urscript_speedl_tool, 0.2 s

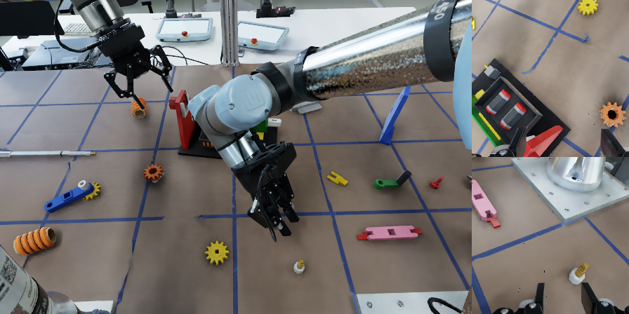R 101 531 265, 53 68 -50, -52 -20 -83, 39. L -198 392 525, 38 89 -24, -82 21 -53, 73. Camera 612, -2 76 65, 100 2 0

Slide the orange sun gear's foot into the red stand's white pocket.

speedl(in_tool([-0.039, 0.055, 0.018, 0.08, 0.19, 0.31]), a=5) # right
rq_move(140) # right
speedl(in_tool([-0.099, 0.137, 0.087, 0.11, 0.37, -0.61]), a=5) # left
rq_move(40) # left
